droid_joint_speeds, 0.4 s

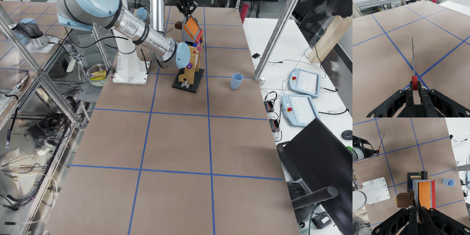R joints 40 -17 108 -145 114 -18, 413 -19 458, 3 -3 -100, 97 -26 3, 7. L joints 5 -88 -133 -67 -71 -154, 165 382 85, 29 41 -87, 81 -58 0, 17. Camera 414 -1141 1008, -3 58 -82, 100 6 0

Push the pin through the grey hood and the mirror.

[0.00, 0.00, 0.00, 0.00, 0.00, 0.00, 1.00, -0.04, -0.14, -0.01, 0.32, 0.61, 0.78, 1.00]
